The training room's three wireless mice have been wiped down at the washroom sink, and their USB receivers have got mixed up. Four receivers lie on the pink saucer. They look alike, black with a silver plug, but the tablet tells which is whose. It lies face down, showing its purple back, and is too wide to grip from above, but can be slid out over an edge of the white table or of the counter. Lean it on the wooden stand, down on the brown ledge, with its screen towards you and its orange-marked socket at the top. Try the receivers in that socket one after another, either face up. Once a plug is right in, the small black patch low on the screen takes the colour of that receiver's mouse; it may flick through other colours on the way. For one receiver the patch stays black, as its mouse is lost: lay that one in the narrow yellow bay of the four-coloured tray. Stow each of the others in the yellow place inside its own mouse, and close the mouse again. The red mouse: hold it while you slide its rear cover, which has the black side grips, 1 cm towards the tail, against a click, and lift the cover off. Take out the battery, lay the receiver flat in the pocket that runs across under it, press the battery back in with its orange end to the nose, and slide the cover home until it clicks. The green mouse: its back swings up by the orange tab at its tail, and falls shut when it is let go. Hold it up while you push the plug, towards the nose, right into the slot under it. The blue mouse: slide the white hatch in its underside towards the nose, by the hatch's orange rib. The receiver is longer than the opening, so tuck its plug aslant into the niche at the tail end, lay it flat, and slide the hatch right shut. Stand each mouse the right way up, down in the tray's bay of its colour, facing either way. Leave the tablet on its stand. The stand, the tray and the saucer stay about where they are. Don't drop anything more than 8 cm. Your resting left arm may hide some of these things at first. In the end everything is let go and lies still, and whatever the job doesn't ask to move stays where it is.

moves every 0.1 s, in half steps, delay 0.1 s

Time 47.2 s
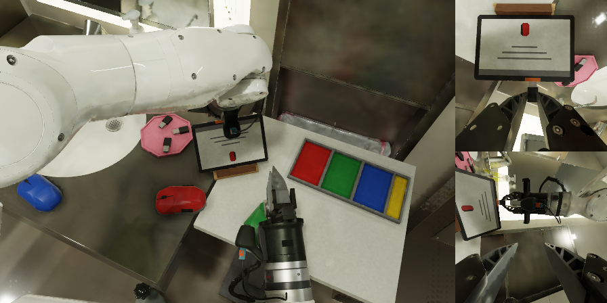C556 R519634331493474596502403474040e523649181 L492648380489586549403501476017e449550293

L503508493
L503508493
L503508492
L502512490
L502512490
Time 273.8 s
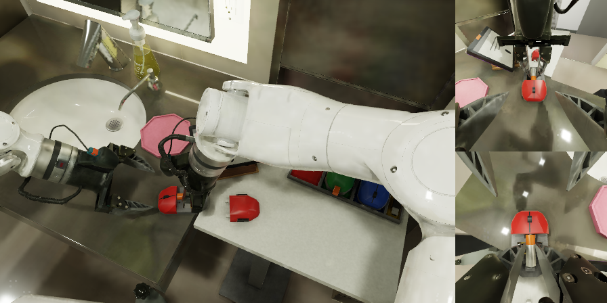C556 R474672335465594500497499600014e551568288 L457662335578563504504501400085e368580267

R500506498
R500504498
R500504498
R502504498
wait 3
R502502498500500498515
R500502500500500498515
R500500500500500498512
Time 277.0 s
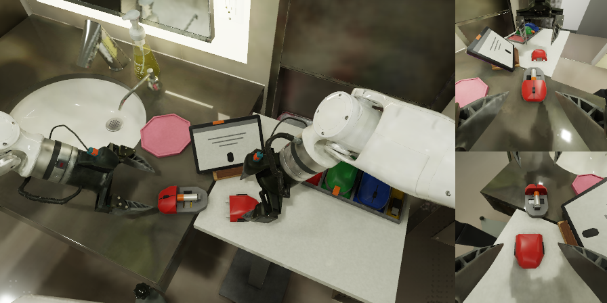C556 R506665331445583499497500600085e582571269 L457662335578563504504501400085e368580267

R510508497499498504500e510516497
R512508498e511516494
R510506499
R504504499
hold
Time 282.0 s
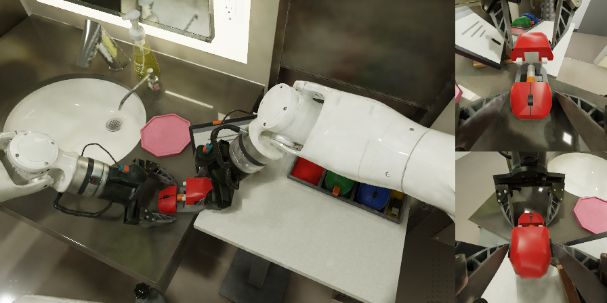C556 R482663335442581498497500600063e572575280 L467676334578562504504501400078e374580279

R492516499 L500500502500500500460
R492512499 L500500502500500500460
R492512499 L500500500500500500460
R494512499 L500500500500500500460
R494512501
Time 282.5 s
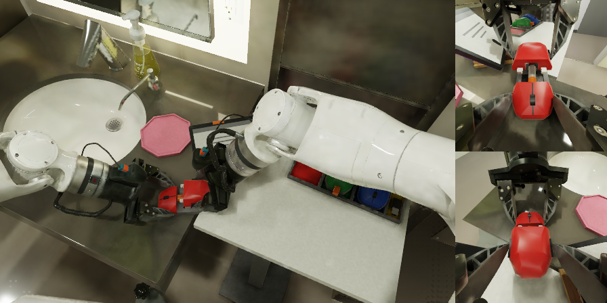C556 R480666335442581498497500600063e570577281 L468676334578562503504501400062e374580279

R496510501
R498506498
hold
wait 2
R494510499
R492518497
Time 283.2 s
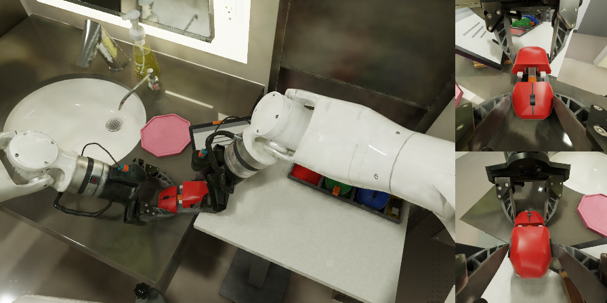C556 R479668335442581498497500600063e570577282 L468676334578562503504501400062e374580279

R492518497500498500490
R496512499
R498510498
R500510498
R500508500
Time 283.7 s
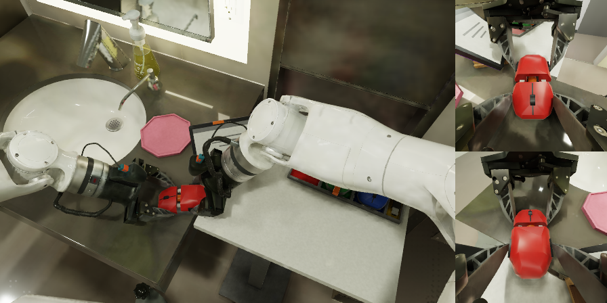C556 R478671335442581498496500600063e569579283 L468676334578562503504501400062e374580279

R499506504
R500508502
R500510498
R500506498
R500504498
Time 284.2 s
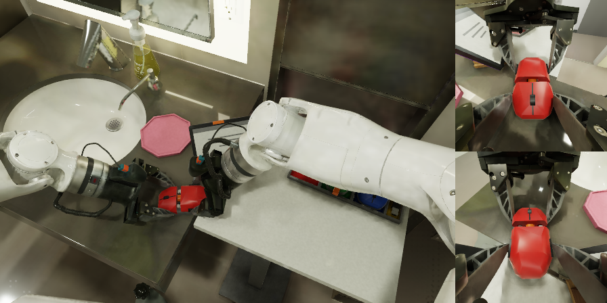C556 R478673335442581498496500600063e568580283 L468676334578562503504501400062e374580279

R502504498
R502504498
R502504498
R500504498
R500504498
R502504498
R502504498
R502504498
R502504498
R502504498
R502504498
R496504499
R492504497
R490504498
R490504498
R490504499
R490504499
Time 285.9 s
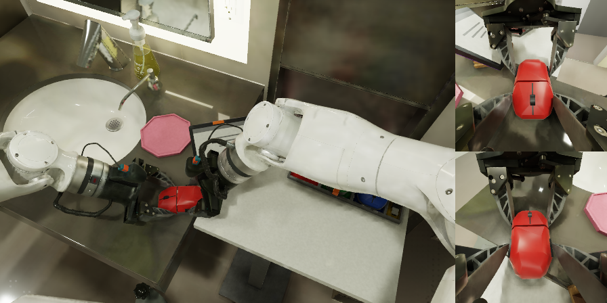C556 R476673335442581498496500600063e568580284 L468676334578562504504501400062e374580279

R492504499
R488504498
R490504498
R489504496
R491504495
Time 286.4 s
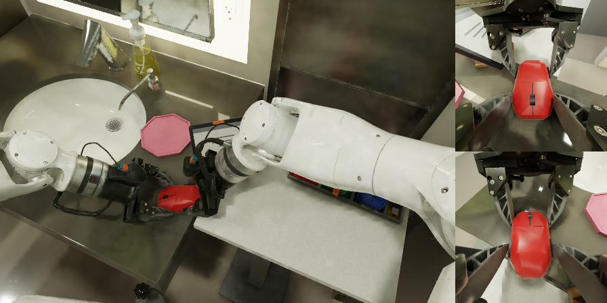C556 R475673335442582498496500600063e567580284 L467676335578562504504501400062e374580279

R491504495
R491504495
R491504495
R491504495
R491504495
R491504495
R491504495
R491504495
R491504495
R491504495
R491504495
R491504495
R491504495500498500524 L504500497500500500525
R491504495500498500524 L504500497500500500525
R493502495500500500519 L502500498498500500521
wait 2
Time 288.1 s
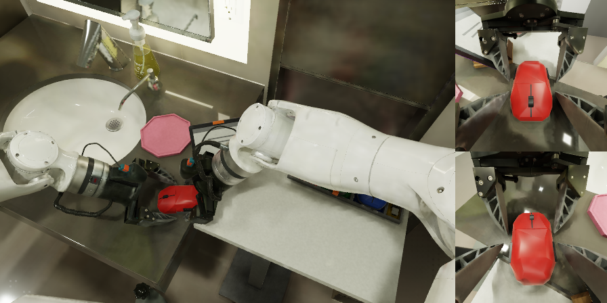C556 R474674334442582498496500600085e567580284 L468676334578562503504501400085e374580278

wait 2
R514470502 L480478499
R527442502 L461456498
R541438502 L472456502501500506500
R552452496 L490468501502500514500
R548468495 L500476498502502512500
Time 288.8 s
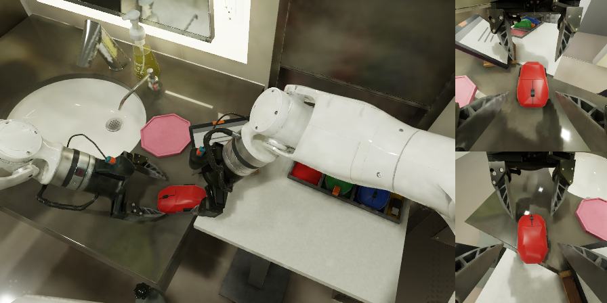C556 R480664334442582498496500600085e571576280 L462669334576565504504501400085e371578274

R549474493 L510486499500500514500
R559478489 L516496498499500520500
R568480492e543506463 L524494498499502522500
R542488494e529510476 L516496500500502514500
R540486494 L514494500500500514500e514488512
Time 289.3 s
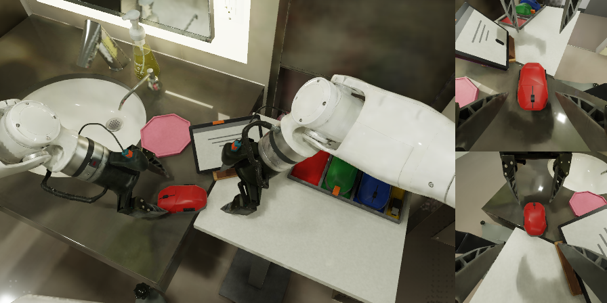C556 R495658333442582498497499600085e580573272 L464667334564577503504501400085e375572276

R555484488 L512494500499498520500e521480517
R570478494 L522490499501502520500
R542486494 L514494498500502512500
R542486494 L510492499500500514500
R557482490 L508488501499500520500
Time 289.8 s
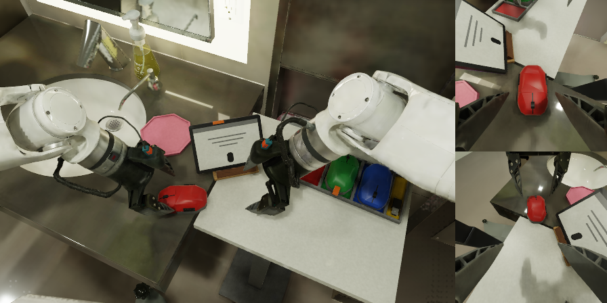C556 R508654330442582498496500600085e586573265 L467666335551586503504501400085e380566280

R570480494 L516482502501502522500
R542486498e517512479 L508490503500500514500
R544486498e517514479 L505494503
R555484492
R566482494
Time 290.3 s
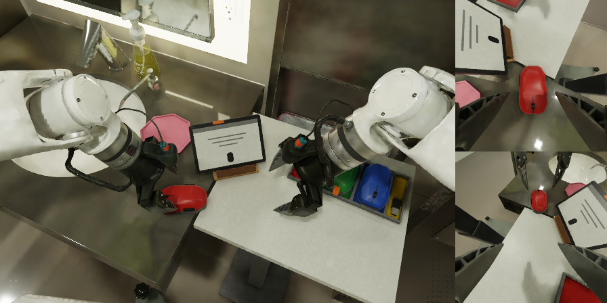C556 R522649328442582498496500600085e591574258 L469664335540591503504501400085e387561284

R544486498
R536488499
R536490497
R534490499
R526492498
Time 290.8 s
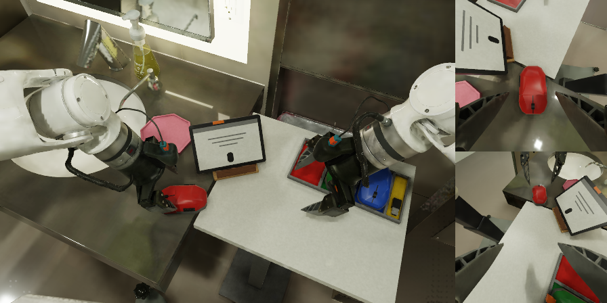C556 R533646327442582498496500600085e594575253 L469664335540591502504501400085e387561284

R522494499
R518496499
R514496500
R514496498
R514496498
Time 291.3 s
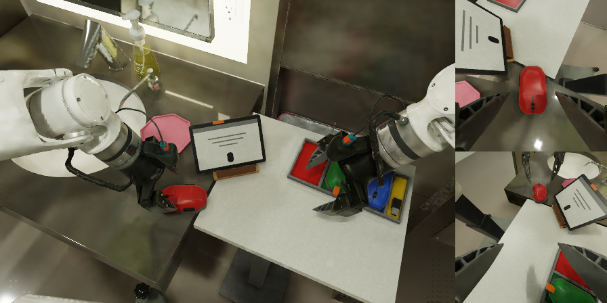C556 R538645326442582498496500600085e595575251 L469664335540591502504501400085e387561284

R512496500e496486499
R512496500e496484501
R508498501
hold
hold
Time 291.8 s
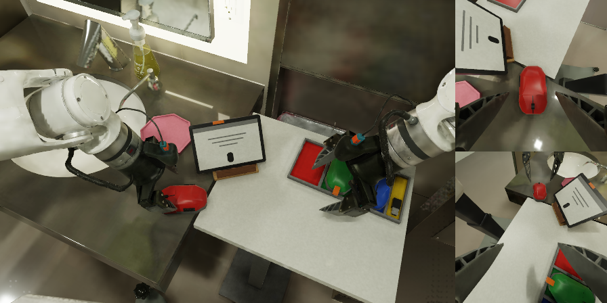C556 R541644326442582498497500600085e594573250 L469664335540591502504501400085e387561284

hold
L502518500
L504532499
L503536495
L502522498
L504518499
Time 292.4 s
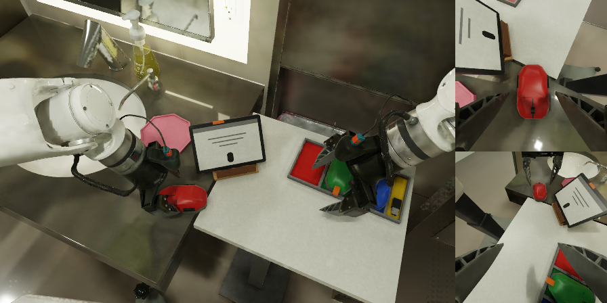C556 R541644326442582498496500600085e594573250 L470668335540591502504501400085e388562286

L506518501
L508518499
L506516499
L504512499
L506512499
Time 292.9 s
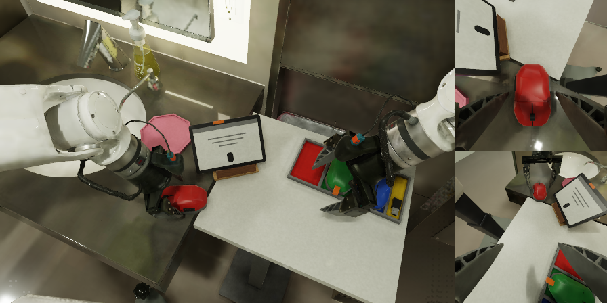C556 R541644326442582498496500600085e594573250 L471672335540592502504501400085e389563288

L506514501
L504512499
L502506500
hold
L502502500500500500460
